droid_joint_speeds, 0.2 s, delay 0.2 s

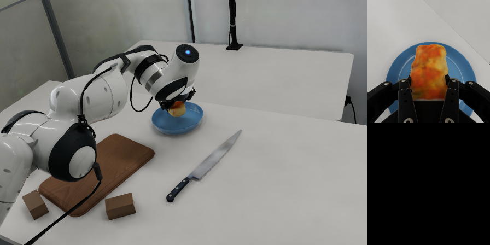R joints -7 55 7 -54 30 125 -75, 863 54 69, 32 48 -81, 84 -54 1, 51. Camera -18 -619 738, 67 49 -56, 51 -85 -12

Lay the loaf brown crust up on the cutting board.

[-0.10, -0.62, 0.14, -0.92, 0.12, 0.04, -0.50, 0.42]
